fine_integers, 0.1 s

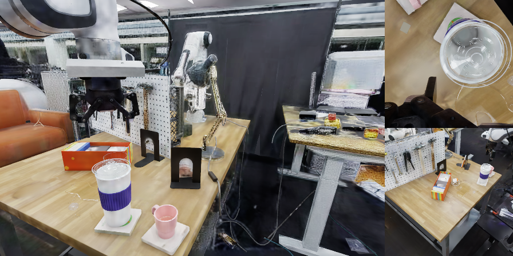R 419 -84 275, 0 0 -100, -81 59 0, 87. Camera 120 -478 438, 84 45 -30, 47 -88 3
41874,-8425,27485,14212,-28011,36,8737

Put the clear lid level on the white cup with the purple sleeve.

41947,-8320,27242,14218,-27976,25,8714
